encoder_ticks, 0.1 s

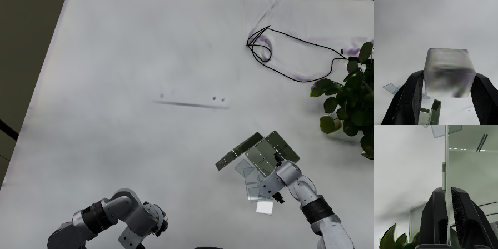R joints -87 -68 80 11 -19 -9 67, 364 -227 133, 37 -20 -91, 69 71 12, 8. L joints -108 86 -76 -28 0 -73 -71, 177 132 192, 16 -12 -98, 63 78 1, 43. Camera 60 55 1057, 42 3 -91, 9 -100 2
1056,1269,2953,2174,1832,1942,2805,8,822,3024,1188,1730,2051,1215,1234,43

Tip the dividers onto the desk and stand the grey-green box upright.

1056,1294,2912,2210,1956,1954,2886,0,822,3024,1188,1730,2051,1215,1234,27
